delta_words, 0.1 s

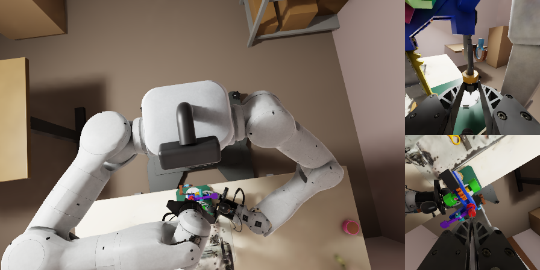R -38 815 -100, -3 98 22, -92 -11 37, 0. L -14 992 -98, -89 27 36, 38 3 92, 28. Camera 1047, 0 99 16, 100 0 0

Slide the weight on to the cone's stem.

R right 0 tipaway 0 L left 19 down 4 near 5 tipaway 0 close 28
